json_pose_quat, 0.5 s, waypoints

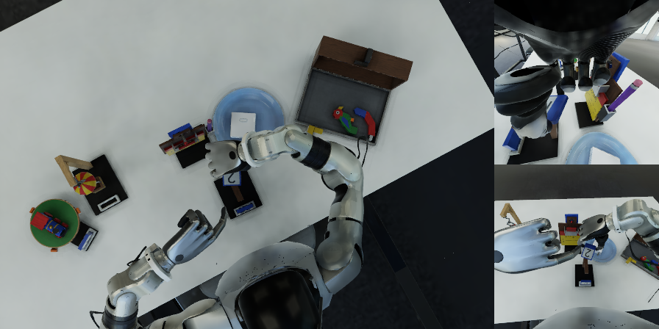R 266 -20 167, -14 -5 -99, -27 -96 8, 39, tips -9 -62 138, -7 -115 135, 5 -76 88, 19 -80 86, 30 -85 75. L 194 66 271, 60 -41 -69, -14 -90 42, 66, tips -9 59 138, -10 140 133, 7 79 84, 22 81 85, 36 82 77. Camera 183 -22 1339, 6 -3 -100, -40 -92 0
{"right": {"position": [0.266, -0.020, 0.167], "rotation": [0.034, 0.988, -0.138, -0.064], "gripper": 0.039, "thumb": [-0.009, -0.062, 0.138], "index": [-0.007, -0.115, 0.135], "middle": [0.005, -0.076, 0.088], "ring": [0.019, -0.080, 0.086], "little": [0.030, -0.085, 0.075]}, "left": {"position": [0.194, 0.066, 0.271], "rotation": [0.225, 0.919, 0.003, 0.324], "gripper": 0.066, "thumb": [-0.009, 0.059, 0.138], "index": [-0.010, 0.140, 0.133], "middle": [0.007, 0.079, 0.084], "ring": [0.022, 0.081, 0.085], "little": [0.036, 0.082, 0.077]}}

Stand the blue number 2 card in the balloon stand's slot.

{"right": {"position": [0.265, -0.020, 0.168], "rotation": [0.032, 0.988, -0.138, -0.065], "gripper": 0.000}, "left": {"position": [0.216, 0.001, 0.171], "rotation": [0.065, 0.905, -0.221, 0.358], "gripper": 0.064, "index": [-0.010, 0.139, 0.133]}}
